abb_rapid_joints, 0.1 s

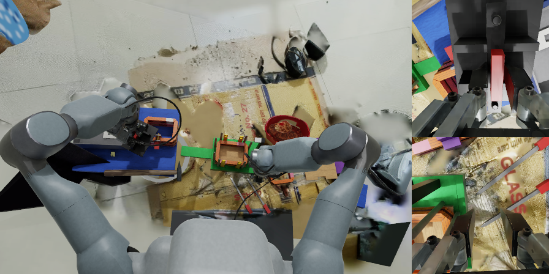R joints 31 69 -124 95 -108 27 6, 374 -187 149, 1 -1 -100, -100 5 -1, 29. L joints -54 -55 128 -87 55 -44 1, 482 309 308, -2 -1 -100, 39 92 -1, 16. Camera 71 31 1518, 33 1 -95, 6 -100 1
T_ROB_R: MoveAbsJ [31.3,68.8,-124.0,95.1,-108.3,26.5,5.8], vmax, fine, tool0;
T_ROB_R: g_MoveTo 29.0;
T_ROB_L: MoveAbsJ [-53.5,-54.9,128.1,-86.8,54.8,-43.8,0.8], vmax, fine, tool0;
T_ROB_L: g_MoveTo 16.0;

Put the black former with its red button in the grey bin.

T_ROB_R: g_MoveTo 30.2;
T_ROB_L: MoveAbsJ [-50.4,-56.1,133.1,-76.3,46.0,-42.9,-0.8], vmax, fine, tool0;
T_ROB_L: g_MoveTo 0.0;
